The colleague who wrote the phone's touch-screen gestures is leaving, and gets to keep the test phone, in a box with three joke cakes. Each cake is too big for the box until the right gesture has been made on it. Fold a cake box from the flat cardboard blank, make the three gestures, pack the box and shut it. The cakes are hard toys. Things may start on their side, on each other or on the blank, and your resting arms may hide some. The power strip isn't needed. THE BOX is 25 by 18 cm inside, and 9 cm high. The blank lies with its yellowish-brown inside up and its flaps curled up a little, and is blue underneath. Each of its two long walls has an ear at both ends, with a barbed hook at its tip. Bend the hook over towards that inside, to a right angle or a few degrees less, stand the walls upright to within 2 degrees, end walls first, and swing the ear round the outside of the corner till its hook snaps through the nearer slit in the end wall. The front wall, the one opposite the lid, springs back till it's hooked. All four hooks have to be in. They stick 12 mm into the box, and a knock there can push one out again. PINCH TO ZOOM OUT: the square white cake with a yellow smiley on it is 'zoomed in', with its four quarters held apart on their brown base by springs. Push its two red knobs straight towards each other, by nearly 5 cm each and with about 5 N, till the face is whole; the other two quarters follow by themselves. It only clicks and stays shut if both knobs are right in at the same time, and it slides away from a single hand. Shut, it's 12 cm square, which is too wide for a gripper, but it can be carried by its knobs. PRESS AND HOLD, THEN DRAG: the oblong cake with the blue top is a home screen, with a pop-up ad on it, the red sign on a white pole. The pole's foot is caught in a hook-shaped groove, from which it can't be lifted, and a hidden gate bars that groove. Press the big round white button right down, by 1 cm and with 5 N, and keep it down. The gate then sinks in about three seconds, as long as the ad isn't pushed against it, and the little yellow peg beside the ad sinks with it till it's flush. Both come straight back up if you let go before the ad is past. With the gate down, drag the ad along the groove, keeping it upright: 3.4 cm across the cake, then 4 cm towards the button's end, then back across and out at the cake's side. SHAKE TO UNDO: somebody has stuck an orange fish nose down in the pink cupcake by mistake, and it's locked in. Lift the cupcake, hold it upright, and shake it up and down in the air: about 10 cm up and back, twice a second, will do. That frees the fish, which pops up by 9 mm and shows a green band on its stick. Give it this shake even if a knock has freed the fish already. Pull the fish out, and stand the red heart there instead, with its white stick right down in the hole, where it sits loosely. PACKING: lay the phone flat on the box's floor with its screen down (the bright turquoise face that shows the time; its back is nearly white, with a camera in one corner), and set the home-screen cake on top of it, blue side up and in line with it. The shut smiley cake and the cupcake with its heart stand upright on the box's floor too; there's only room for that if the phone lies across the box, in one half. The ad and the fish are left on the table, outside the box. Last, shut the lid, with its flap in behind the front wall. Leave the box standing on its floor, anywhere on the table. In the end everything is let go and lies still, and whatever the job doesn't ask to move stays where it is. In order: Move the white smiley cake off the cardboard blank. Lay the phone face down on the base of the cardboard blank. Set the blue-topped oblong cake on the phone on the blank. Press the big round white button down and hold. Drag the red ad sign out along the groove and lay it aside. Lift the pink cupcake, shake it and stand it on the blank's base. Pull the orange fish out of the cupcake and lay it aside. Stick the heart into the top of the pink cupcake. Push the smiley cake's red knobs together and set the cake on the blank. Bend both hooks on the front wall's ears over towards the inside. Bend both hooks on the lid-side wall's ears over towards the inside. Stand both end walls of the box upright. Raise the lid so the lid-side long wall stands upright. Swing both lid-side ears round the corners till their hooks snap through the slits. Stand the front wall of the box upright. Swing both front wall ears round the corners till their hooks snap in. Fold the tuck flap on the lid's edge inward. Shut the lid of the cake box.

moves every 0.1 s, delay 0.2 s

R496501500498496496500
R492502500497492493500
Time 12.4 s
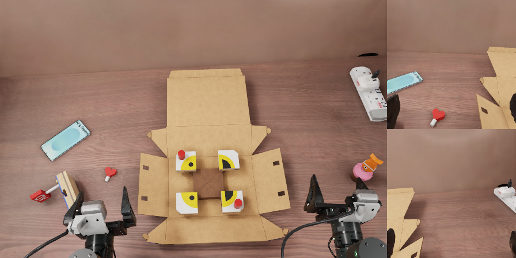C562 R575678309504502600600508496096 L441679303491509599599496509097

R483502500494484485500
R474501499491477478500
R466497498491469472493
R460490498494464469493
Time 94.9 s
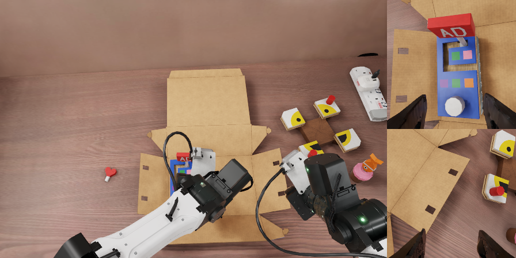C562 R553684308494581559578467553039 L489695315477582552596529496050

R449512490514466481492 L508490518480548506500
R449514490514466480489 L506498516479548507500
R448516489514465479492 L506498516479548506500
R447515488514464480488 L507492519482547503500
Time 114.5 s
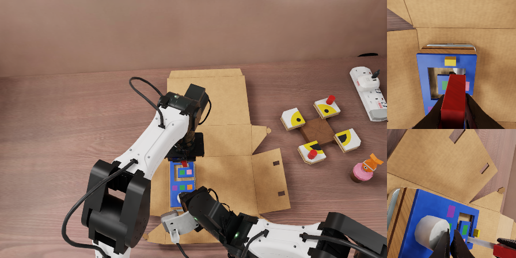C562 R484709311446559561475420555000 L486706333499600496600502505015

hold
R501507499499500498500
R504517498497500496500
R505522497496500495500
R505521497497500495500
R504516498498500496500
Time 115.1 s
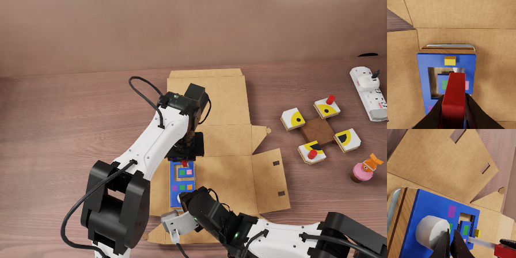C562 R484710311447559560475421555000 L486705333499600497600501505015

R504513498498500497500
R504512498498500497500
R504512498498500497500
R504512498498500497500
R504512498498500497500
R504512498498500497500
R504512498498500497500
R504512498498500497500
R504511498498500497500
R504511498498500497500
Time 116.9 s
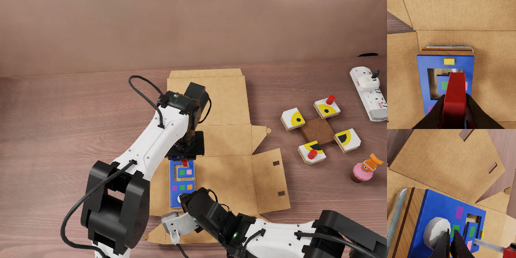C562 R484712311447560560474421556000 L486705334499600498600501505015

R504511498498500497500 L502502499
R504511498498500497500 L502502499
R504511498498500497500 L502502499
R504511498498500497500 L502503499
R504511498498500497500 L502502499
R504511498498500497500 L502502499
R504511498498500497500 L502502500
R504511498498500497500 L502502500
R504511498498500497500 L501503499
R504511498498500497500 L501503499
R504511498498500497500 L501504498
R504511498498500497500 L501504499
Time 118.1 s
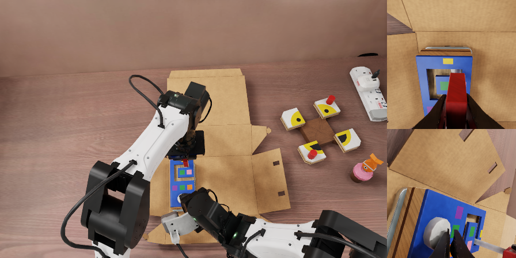C562 R484712311447560560474421556000 L487704334499600498600501505015

R504511498498500497500 L501504498
R504511498498500497500 L501503498
R504511498498500497500 L501504498
R504511498498500497500 L501504499
R504511498498500497500 L501504498
R504511498498500497500 L501503498
R504511498498500497500 L501504498
R502507499498500498500 L494504498
R500502500 L488504497
R497498502499500499500 L483503497
R495493504 L480501496
R498498501 L477501497
R500503500499500499500 L477502497500499500500
R502504499 L480504496
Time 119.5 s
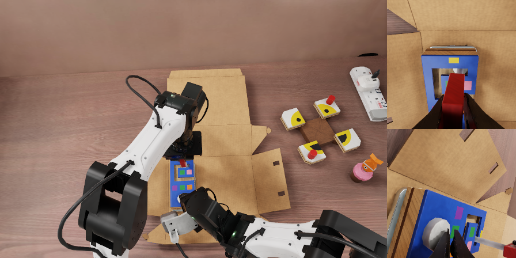C562 R484712311448561560473422557000 L484704334499600498600501504015

R501504499 L481504495
R501504499 L487506495
R501504499 L493508496497500501500
R501504499 L495508496497500501500
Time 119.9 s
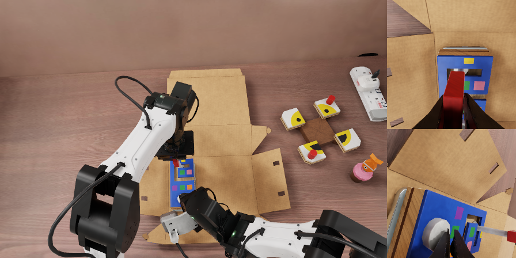C562 R484712311448562560473422557000 L480704334500600499600500505015

R501504499 L495508496497500501500
R501503499 L495508496497500502500
R501503500 L495508496497500502500
R500502500 L495508496497499501500
R500502500 L496508496497500501500
R500502500 L496508496497500501500
R500502500 L495508496497499501500
R500502500 L496508496497499501500
R500502500 L495508496497500501500
R500502500 L495508496497499501500
R500502500 L495508496497500501500
R500502500 L495508496497499502500
L493508496497499502500
R500502500 L490508496497499501500
R500502500 L489508496497499501500
R500502500 L487508495497500501500
R500502500 L488508495497499501500
R500502500 L489508495497499501500
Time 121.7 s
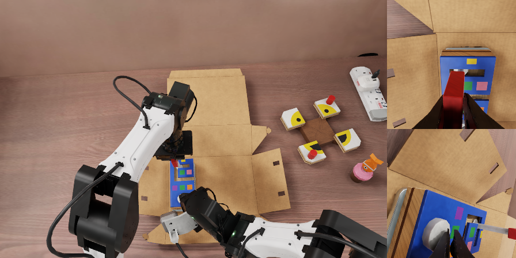C562 R484712311448562560473422557000 L479704334500600499600500504015

R500502500 L490508495497499502500
R500502500 L490508495497499502500
R501502500 L490508495497499502500
R500502500 L490508495497499502500
R500502500 L490508495497499502500
R500502500 L490508495497499502500
R500502500 L491508495497499502500
R500502500 L492507495498499502500
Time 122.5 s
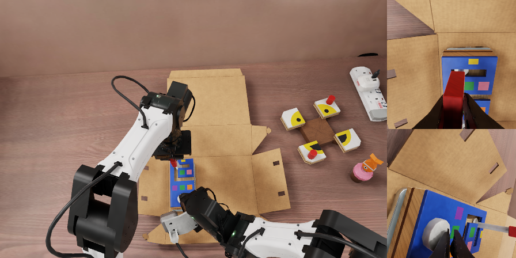C562 R484712311448562560473422557000 L478704334501600499600499504015

R500502500 L494507496
R500502500 L495507496498500502500
R500502500 L495507497498500502500
R500502500 L495507497498500502500
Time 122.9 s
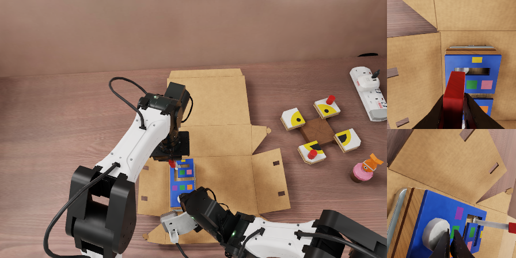C562 R484712311448562560473422557000 L478704334501600499600499504015

R500502500 L495507497498499502500
R500502500 L495506497498499502500
R500502500 L495507497498499502500
R500502500 L495506498498499502500
R500502500 L495506498498499502500
R500502500 L495506498
R500502500 L495506498498499502500
R501502500 L495506498498499502500
R500499500 L495506498498504502500
R499496501 L496506497498509502500
R499498500 L496506497498520502500
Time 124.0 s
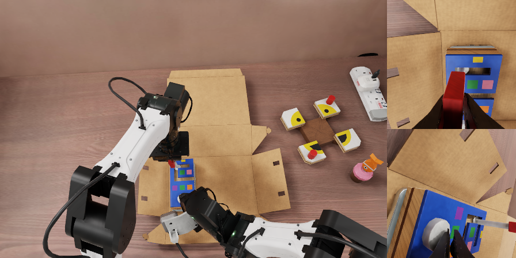C562 R484712311448562560473422557000 L477704334501600499600499504015

R500500500 L497506497498530502500
L497506497498542503500
L497506498499551503500
L497506498499558502500
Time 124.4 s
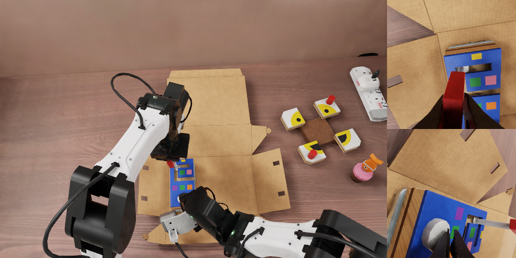C562 R484712311449562559472423557000 L477704333501600499599499484015

L497506497498561502500
L497506498499562502500
L498505498499561502500
L498505498499556502500
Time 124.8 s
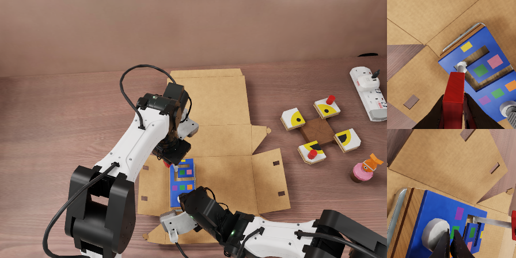C562 R484712311449562559472423557000 L477704333500600499576499435015

L499504499499551502500
L499504499499542501500
L500504499499535501500
L501504499498526500500
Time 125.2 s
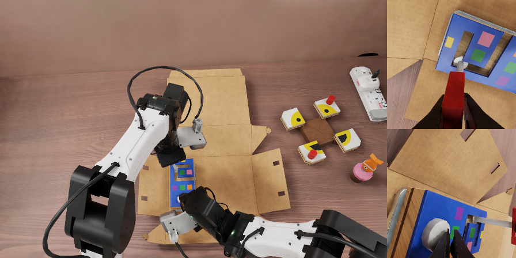C562 R484712311449562559472423557000 L476704332498600500533500406015

L501504499498520500500
L503503494499512500500
L505501489499507500500
L507500484499504499500
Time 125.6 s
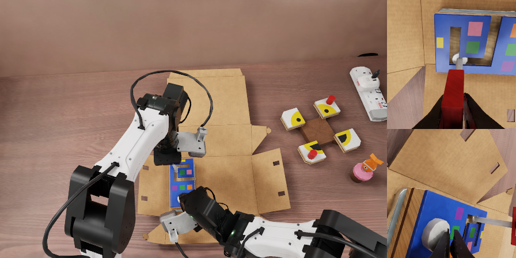C562 R484712311449562559472423557000 L476705332497600500507500400015

L511495486502503498500
L512493487503501498500
L513493486502501498500
L513495486
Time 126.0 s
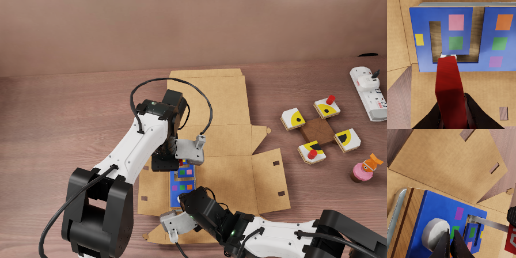C562 R484712311449562559472423557000 L475706327496600498504498400015

L512496486
L512497486
L512497486
L510498493
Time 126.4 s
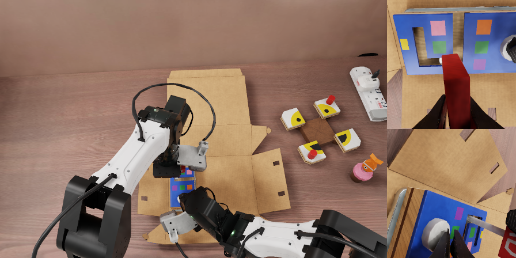C562 R484712311449562559472423557000 L476706323496600498503499400015

L508499498500499499500
L507499500
L507499501
L507499501
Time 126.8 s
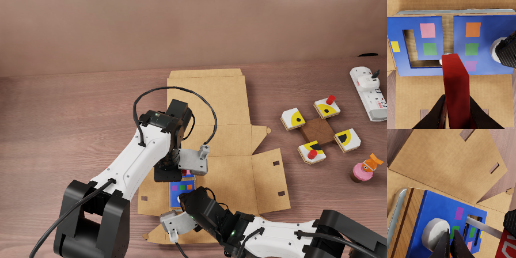C562 R484712311449562559472423557000 L476705321496600499504499400015

L507499501
L507499501
L507499501
L507499501
L507499501
L506499501
L505499502
L505499502
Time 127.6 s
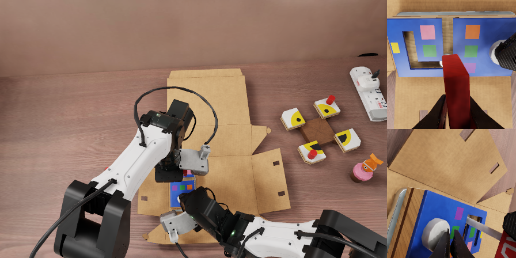C562 R484712311449562559472423557000 L477705321496600499505499400015

L504499502
L504500501
L503500501
L503500501
L503500501
L503500501
L502500501
L502501501
L502501500
L502501500
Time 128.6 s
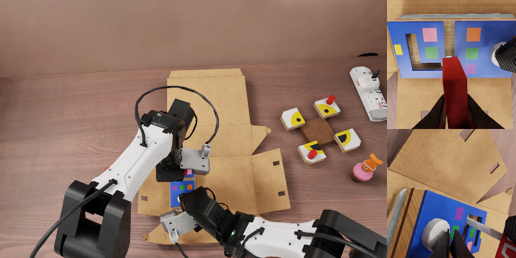C562 R484712311449562559472423557000 L478705321496600499504500400015

L502501500
L502501500
L502501500
L502501500500496499500
L502501500500491499500
L501501500500479499500
L501501500500470499500
L501501500500458499500
L501501500500449499500
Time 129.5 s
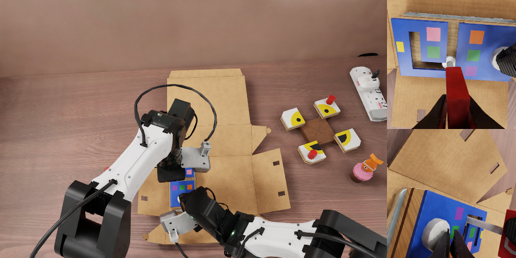C562 R484712311449562559472423557000 L478705321497600499516500401015

L500501500500442500500
L500501500500438500500
L500501500500438500500
L500501500500438500500
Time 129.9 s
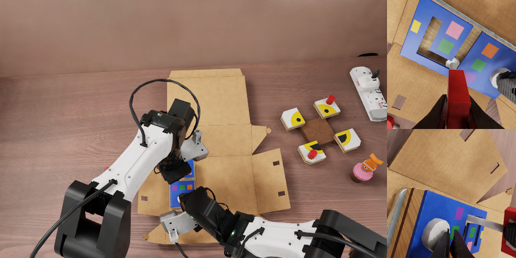C562 R484712311449562559472423557000 L478705322497600498559500420015

L500501500500444500500
L500501500500449500500
L500501500500458500500
L499501500500465500500
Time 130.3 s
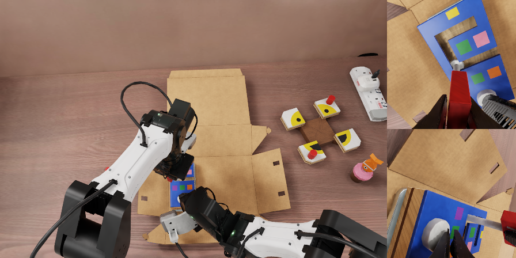C562 R484712311449562559472423557000 L478705322498600498594501465015

L499501500500474500500
L499501500500481500500
L504501501500488501500
L508501502500494501500
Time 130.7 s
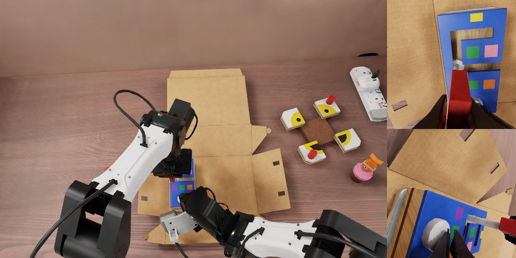C562 R484712311449562559472423557000 L479705322499600497600501498015

L512502503
L513505502
L512505501
L511505499
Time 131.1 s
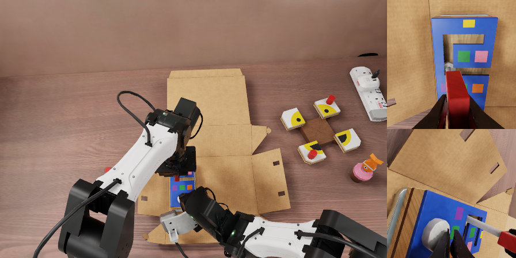C562 R484712311449562559472423557000 L482704324500600499600500504015

L511505499
L511505499498500502500
L511505499
L511505500
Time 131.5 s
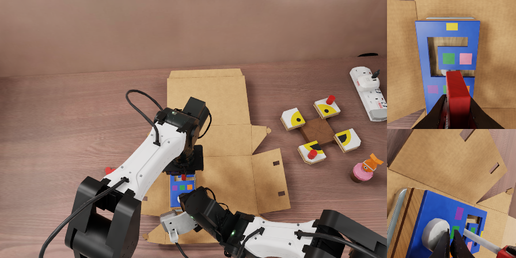C562 R484712311449562559472423557000 L486704324500600499600500505015

L510505499
L509505499
L503503499
L497502499
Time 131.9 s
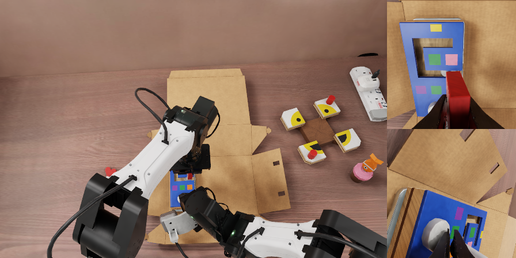C562 R484712311449562559472423557000 L490704325500600499600500504015

L495502499
L495502499
L496503500
L496503500
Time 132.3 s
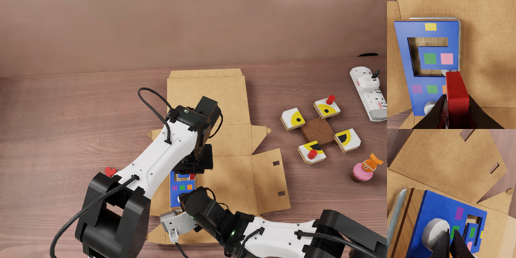C562 R484712311449562559472423557000 L491704325500600498600501504015

L495502500
L495502500
L496502500
L496502500
L495503500
L495502500
L495502500
L496502500
L496503500
R499495500 L495502500500499501485
R499491501501500501500 L496502500500499501485
R498487502 L502503500499499501490
R498484503 L508502500499499501490
R498488503 L514503500499500501490
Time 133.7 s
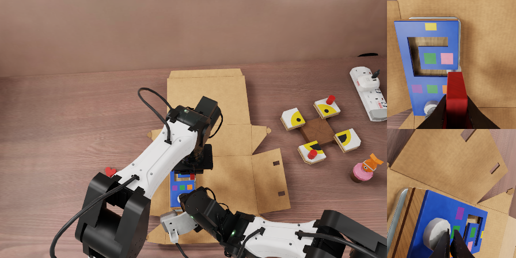C562 R484712311449563559472423557000 L491704325500600498600501504011

R498493503502501501500 L516504500
R497493504 L513504499
R498493504 L510503498
R498493504 L503501499
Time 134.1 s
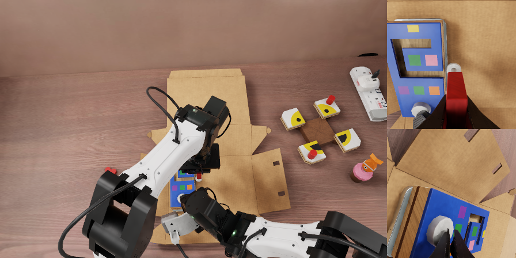C562 R484712310449564558471424558000 L496704325500600499600500504011

R498493504 L497499500
R498493504 L494500501
R498493504 L494501501
R498493504 L495501501
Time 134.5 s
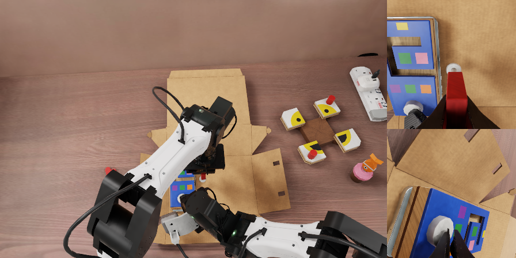C562 R484712310449564558471424558000 L498704325500600498600500504011

R498493504 L495501501
R498493504 L495501501
R498493504 L495501501
R498494504 L496501501
R498494504 L496501501
R498494504 L496501501
R499494504 L496501501
R498494504 L497501501
R498494504 L497501501
R498494504 L497501501
R498494504 L497501501
R498494504 L497501501
R498494504 L497501501
R498494503 L497501501
R498495503 L498502500
R498495503 L498501500
R498495503 L498502500
